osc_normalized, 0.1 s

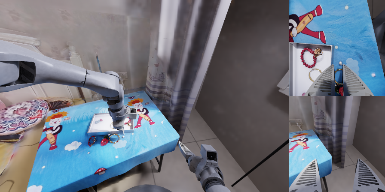R 391 -227 105, 88 -12 -47, -13 -99 0, 119. L 509 160 62, 16 2 -99, -98 -14 -16, 25. Base. Camera 49 27 670, 81 0 -59, 0 -100 0

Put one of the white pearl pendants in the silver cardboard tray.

[0.000, 0.000, 0.000, 0.000, 0.000, 0.000, -0.99, -0.005, -0.008, -0.046, -0.004, 0.004, 0.003, 0.59, 0.000, 0.000, 0.000]
